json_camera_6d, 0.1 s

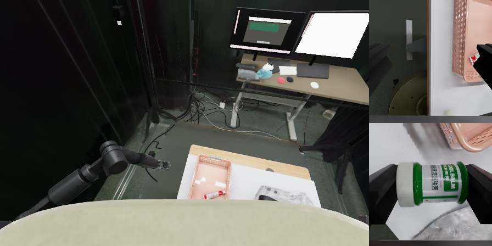R 203 470 764, -6 47 88, 71 -60 37, 55. L -114 227 819, 42 41 81, 90 -7 -43, 76. Base. Camera 988, -1 -66 -75
{"right": {"position": [0.203, 0.470, 0.764], "rotation": [-0.703, -0.648, 0.293, 0.708, -0.601, 0.371], "gripper": 0.055}, "left": {"position": [-0.114, 0.227, 0.819], "rotation": [0.120, -0.909, 0.398, 0.899, -0.070, -0.432], "gripper": 0.076}, "base": [0.000, 0.000, 0.000]}

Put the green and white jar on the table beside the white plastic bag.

{"right": {"position": [0.213, 0.525, 0.765], "rotation": [-0.775, -0.586, 0.236, 0.624, -0.654, 0.428], "gripper": 0.049}, "left": {"position": [-0.114, 0.227, 0.819], "rotation": [0.119, -0.910, 0.398, 0.900, -0.071, -0.431], "gripper": 0.078}, "base": [0.000, 0.000, 0.000]}
